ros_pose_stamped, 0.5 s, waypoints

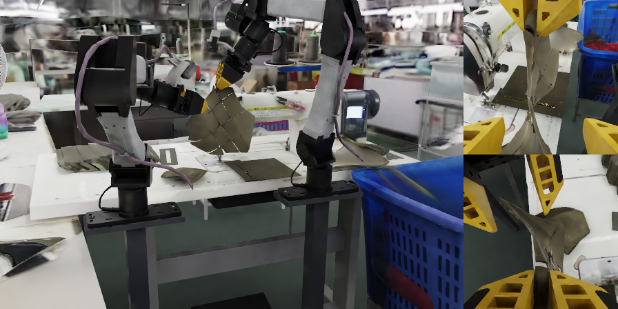R 205 -41 272, 5 60 -80, 100 -10 -1, 9. L 184 29 225, 23 -92 -33, -97 -24 -3, 55. Camera -964 352 418, 91 -33 -27, -34 -94 0
right_pose: {position: {x: 0.2046, y: -0.0408, z: 0.2717}, orientation: {x: -0.703, y: -0.636, z: -0.233, w: 0.216}}
right_gripper: {position: 0.0086}
left_pose: {position: {x: 0.1835, y: 0.0294, z: 0.2251}, orientation: {x: 0.634, y: -0.510, z: 0.465, w: 0.348}}
left_gripper: {position: 0.0554}

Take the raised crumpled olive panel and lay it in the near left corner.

right_pose: {position: {x: 0.2044, y: -0.0409, z: 0.2717}, orientation: {x: -0.702, y: -0.637, z: -0.233, w: 0.216}}
right_gripper: {position: 0.0000}
left_pose: {position: {x: 0.1930, y: 0.0117, z: 0.2093}, orientation: {x: 0.666, y: -0.483, z: 0.453, w: 0.344}}
left_gripper: {position: 0.0549}
